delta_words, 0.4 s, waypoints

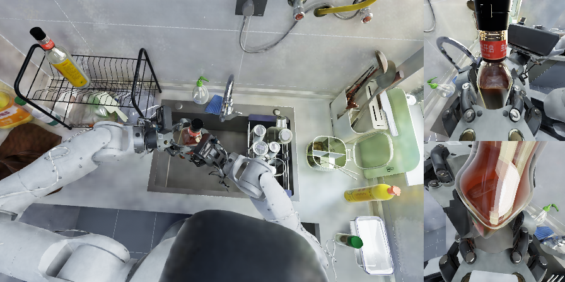R -77 672 225, -85 12 51, 52 0 86, 90. L -52 614 219, 97 21 14, 14 0 -99, 65. Camera 931, 0 95 32, 100 0 0

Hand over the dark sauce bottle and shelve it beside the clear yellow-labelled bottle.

R right 6 down 5 near 2 tipnear 1 tipright 1 open 1 L left 4 up 3 away 1 tipright 1 close 41
